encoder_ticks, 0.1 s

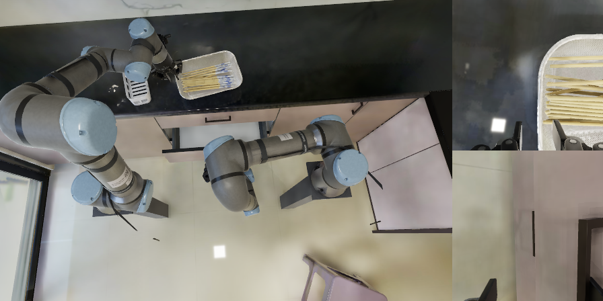R joints 11 -172 -111 5 55 14, 206 -2 -382, 59 0 -81, 81 -1 59, 88. L joints -102 -102 -113 -51 82 -23, 480 176 101, 3 -15 -99, 19 -97 15, 35. Camera -187 -16 1095, 30 -1 -95, -8 -100 -1
2174,93,782,2103,2673,2204,88,889,888,760,1463,2979,1783,35

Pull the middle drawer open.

2313,120,767,2003,2703,2366,88,889,888,760,1463,2979,1783,35
